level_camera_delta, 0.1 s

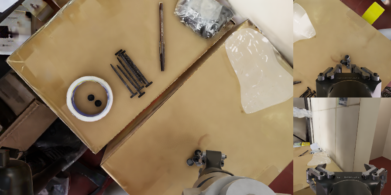R 491 540 -181, -24 28 93, 97 -1 25, 102. L 154 612 -152, 13 99 -1, -10 1 -100, 22. Camera 720, 7 100 -4, 100 -7 0

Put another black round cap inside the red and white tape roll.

L503502498500498500501
